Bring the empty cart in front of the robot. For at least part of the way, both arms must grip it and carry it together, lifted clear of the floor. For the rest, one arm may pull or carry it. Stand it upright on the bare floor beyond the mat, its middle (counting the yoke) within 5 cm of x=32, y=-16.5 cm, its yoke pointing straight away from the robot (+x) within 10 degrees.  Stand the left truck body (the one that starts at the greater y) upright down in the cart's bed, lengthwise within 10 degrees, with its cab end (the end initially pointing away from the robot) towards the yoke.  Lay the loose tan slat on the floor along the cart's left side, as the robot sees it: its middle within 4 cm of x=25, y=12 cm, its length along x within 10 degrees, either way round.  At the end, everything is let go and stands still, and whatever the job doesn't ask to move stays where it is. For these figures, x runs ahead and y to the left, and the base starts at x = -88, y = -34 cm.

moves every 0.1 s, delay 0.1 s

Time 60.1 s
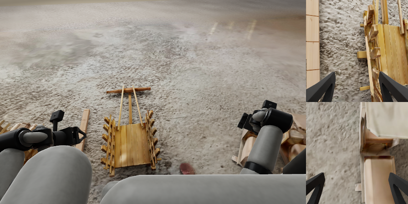C546 R617647345531583546584499446089e556613260 L421647340527580553592462510059e431597238

R515512467500497501500 L490496510
R511509476 L493497507500502500500
R502504491 L498500503
L498500502
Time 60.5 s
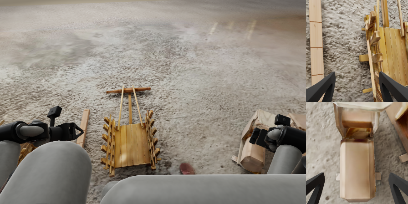C546 R622651333530584545585498448089e560614250 L418646342528580552592462508059e428595241

R498500503
R498500503
hold
hold
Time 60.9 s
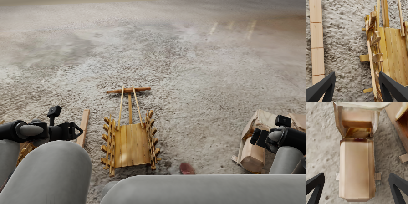C546 R622651334529584546586499448089e560614249 L418646342528580553592462508059e427594241

hold
hold
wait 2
R502507503
R503514505
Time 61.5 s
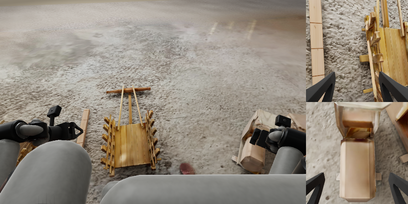C546 R622651335529583547586499449089e560614250 L418646342528580553592462508059e427594242

R505527508
R507532512
R507531513
R506528513
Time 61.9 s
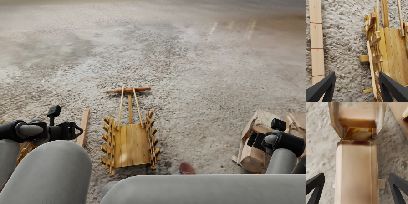C546 R624663338528584548586501449089e561614252 L418646342528580553592462508059e427594242

R507525512
R506523511
R505517508
R505512506
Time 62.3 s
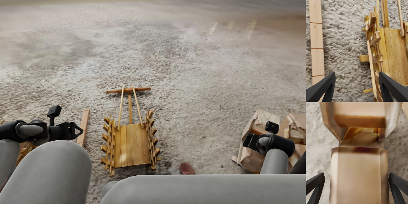C546 R626672342527584548586502449089e562613256 L418646342528580553592462508059e427594242

R504506503
R502502501
hold
hold
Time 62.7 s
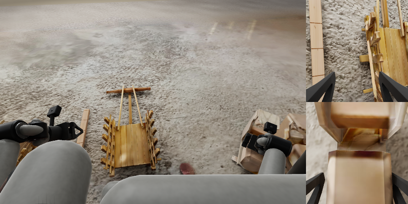C546 R626673343527584548586502449089e562613258 L418646342528580553592462508059e427594242

hold
hold
hold
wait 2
R499502500
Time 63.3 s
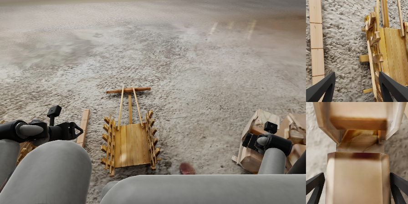C546 R627673343528584547586500449089e562613258 L418646342528580553592462508059e427594242

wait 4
R500501500500501501460
R500501500500501501460
R500501501500500501460
R499500502500500501460
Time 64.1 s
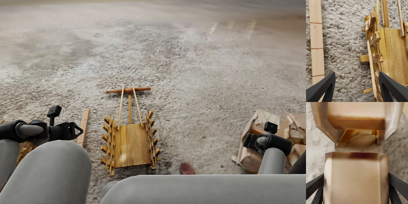C546 R627673343528584547586500448080e563613258 L418646342528580553592462508059e427594242

R499500502500500500460
hold
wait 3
R500490501
R500481500
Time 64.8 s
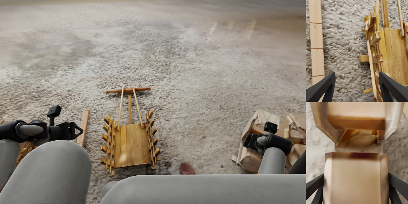C546 R627673342528584546586500448080e563613258 L418646342528580553592462508059e427594242

R500462502
R502446507503499499490
R497437519506495498490
R492437525506492497490
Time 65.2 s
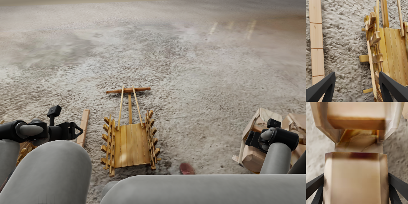C546 R625660340526586543586500448080e563613258 L418646342528580553592462508059e427594242

R476446534506487497490
R464453541506483498490
R458460545506481499490
R459463545506481499490
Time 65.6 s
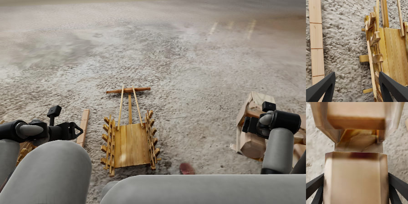C546 R611646353517585549594500466080e568611260 L418646342528580553592462508059e427594242

R459464545507481498490
R458463546507480499490
R459465544506481499490
R462467541506483499490
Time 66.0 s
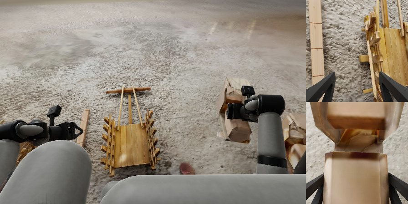C546 R593637368504583555600501492080e574608266 L418646342528580553592462508059e427594242

R473472532506488499490
R480476525505491500490
R491482516505495500490
R496485511504497500490
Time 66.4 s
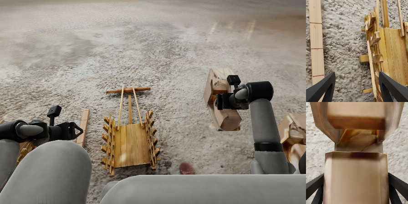C546 R584633375498582557600500504080e577605271 L418646342528580553592462508059e427594242

R499487508504498500490e507497502
R499487507504498500490
R500487508505499500490
R502486508505500499490
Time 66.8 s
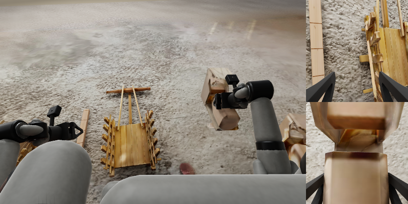C546 R583633376495582557600502506080e579604272 L418646342528580553592462508059e427594242

R501488506504500500490
R501493504
R500497502
hold
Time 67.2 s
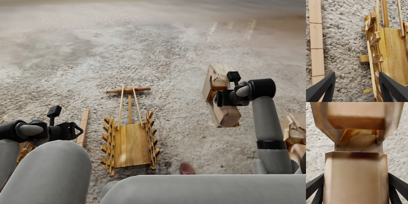C546 R584630377496580560600501505080e578604272 L418646342528580553592462508059e427594241

hold
B497503500
B493506501
B490509501
B487512501
B486513501
B486514501
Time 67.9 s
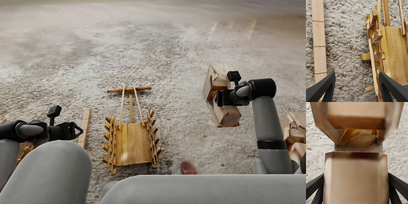C546 R584629377496580560600501505080e579604272 L418646342528580553592462508059e427594242

B486514501
B486514501
B486513501
B486513501
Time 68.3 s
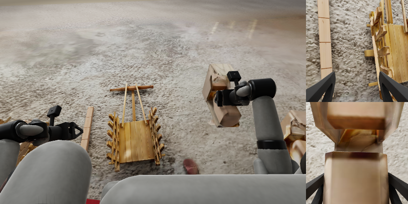C546 R584629377496580560600501505080e579604272 L418646342528580553592462508059e427594242

B486513500
B485514501
B485514501
B485514501
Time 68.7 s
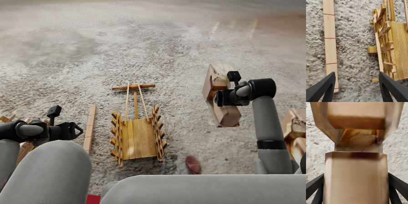C546 R584629377496580560600501505080e579604272 L418646342528580553592462508059e427594242

B486514501
B486513501
B486513501
B486513501
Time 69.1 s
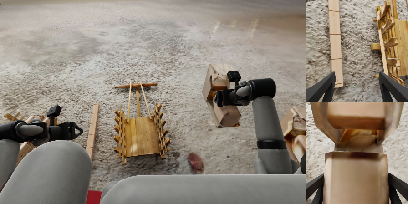C546 R584629377496580560600501505080e579604272 L418646342528580553592462508059e427594242

B486513501
B486514501
B485514501
B485514501
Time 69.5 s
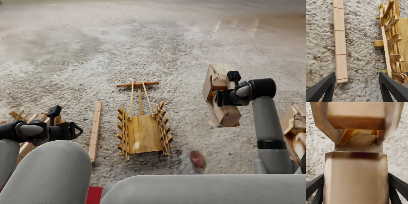C546 R584629377496580560600501505080e579604272 L418646342528580553592462508059e427594242

B485514501
B486513500
B486513500
B486513501
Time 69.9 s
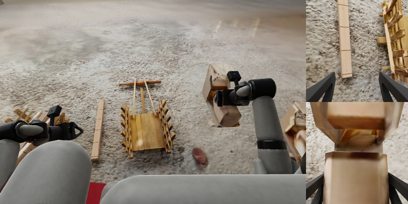C546 R584629377496580560600501505080e579604272 L418646342528580553592462508059e427594242

B486513501
B485514501
B486514501
B485514501
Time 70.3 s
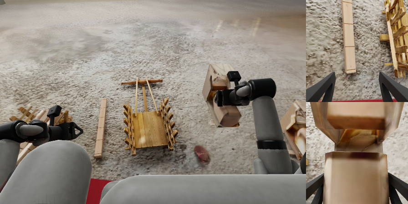C546 R584629377496580560600501505080e579604272 L418646342528580553592462508059e427594242

B486514501
B485513501
B486513501
B486513501
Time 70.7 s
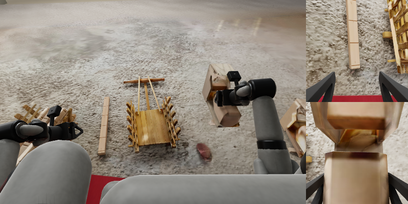C546 R584629377496580560600501505080e579604272 L418646342528580553592462508059e427594242

B486513501
B486513501
B489510501
B493507501
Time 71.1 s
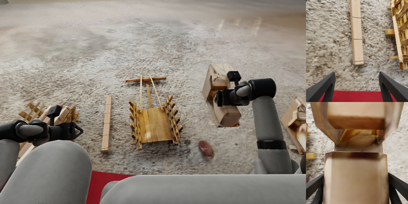C546 R584629377496580560600501505080e579604272 L418646342528580553592462508059e427594242

B496504500
hold
hold
hold
